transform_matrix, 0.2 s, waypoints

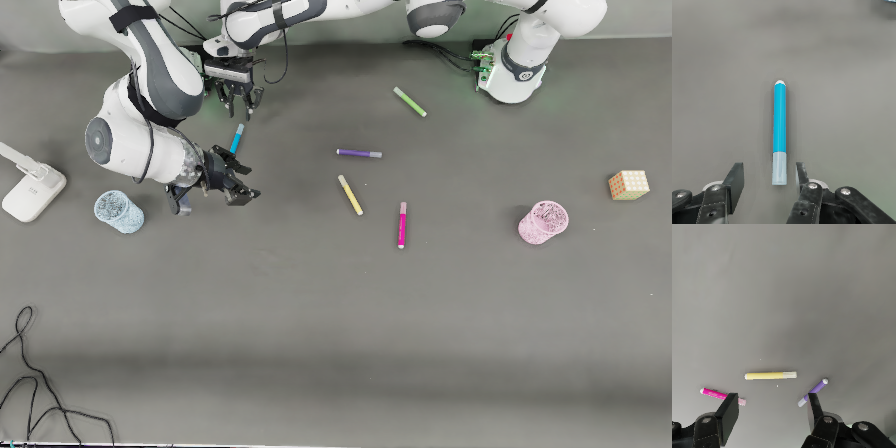R 427 -192 233, -22 46 -86, -91 -41 1, 58. L 125 -291 64, 52 -16 -84, -20 -98 6, 45. Camera 832 34 1057, -34 -4 -94, -1 100 -4
right matrix: 0.348 -0.911 -0.219 0.427 -0.785 -0.412 0.463 -0.192 -0.512 0.011 -0.859 0.233; gripper: 0.058
left matrix: 0.828 -0.203 0.523 0.125 -0.139 -0.978 -0.159 -0.291 0.543 0.059 -0.837 0.064; gripper: 0.045

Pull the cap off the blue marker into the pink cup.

right matrix: 0.315 -0.926 -0.209 0.425 -0.792 -0.378 0.480 -0.182 -0.523 0.014 -0.852 0.231; gripper: 0.059
left matrix: 0.811 -0.213 0.545 0.129 -0.146 -0.976 -0.163 -0.301 0.566 0.053 -0.822 0.056
